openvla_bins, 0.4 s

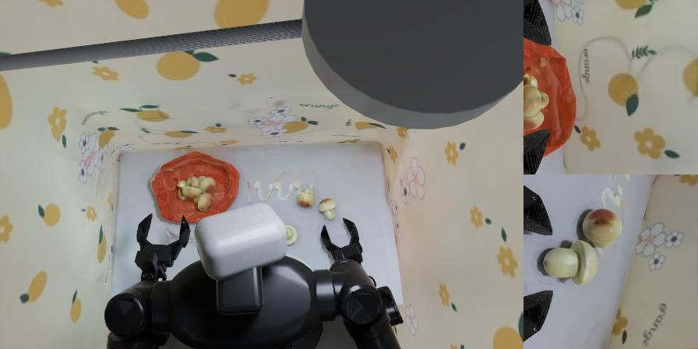R 255 171 1342, -21 -70 68, 93 -36 -7, 64. L -287 117 1168, 6 -84 54, 100 6 -2, 92. Camera 1377, -1 -30 -95

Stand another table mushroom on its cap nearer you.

121 105 152 127 127 127 151 128 128 128 128 128 128 255
